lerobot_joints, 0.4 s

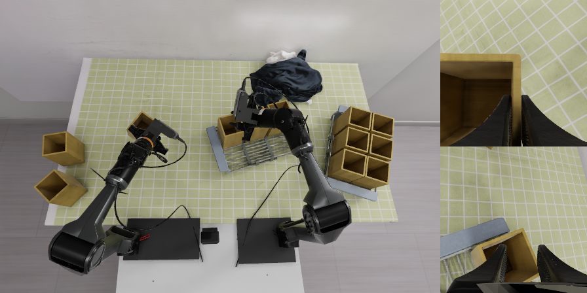R joints 15 90 -86 33 58 -82, 370 -92 261, 38 56 -73, 92 -16 36, 30. L joints -19 79 -58 15 37 8, 352 194 181, 61 -3 -79, -51 -78 -37, 6. Camera 3 0 982, 35 -5 -94, -4 -100 4
{"right_j1.pos": 15.5, "right_j2.pos": 89.8, "right_j3.pos": -85.6, "right_j4.pos": 33.3, "right_j5.pos": 57.7, "right_j6.pos": -82.2, "right_grip.pos": 30, "left_j1.pos": -19.5, "left_j2.pos": 78.9, "left_j3.pos": -57.7, "left_j4.pos": 14.6, "left_j5.pos": 36.9, "left_j6.pos": 8.2, "left_grip.pos": 6}

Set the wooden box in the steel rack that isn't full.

{"right_j1.pos": 21.9, "right_j2.pos": 92.8, "right_j3.pos": -89.5, "right_j4.pos": 35.0, "right_j5.pos": 59.1, "right_j6.pos": -90.3, "right_grip.pos": 30, "left_j1.pos": -29.7, "left_j2.pos": 75.5, "left_j3.pos": -54.5, "left_j4.pos": 18.7, "left_j5.pos": 35.3, "left_j6.pos": 9.4, "left_grip.pos": 0}
